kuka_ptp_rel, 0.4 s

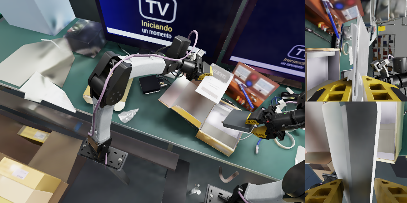R joints -15 89 75 -84 -33 8, 253 -253 187, 4 56 -83, -41 -75 -52, 34. L joints -26 113 84 1 50 -62, 419 -60 226, 19 -94 -30, -4 -31 95, 8. Camera -123 -3 750, 52 20 -83, 35 -94 0

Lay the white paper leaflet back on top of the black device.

R: PTP_REL {A1 -3.24, A2 6.27, A3 -0.26, A4 1.81, A5 -3.97, A6 -8.89}
R: GRIP(0.0)
L: PTP_REL {A1 -0.01, A2 0.02, A3 -0.08, A4 0.21, A5 0.21, A6 0.16}
L: GRIP(0.0)
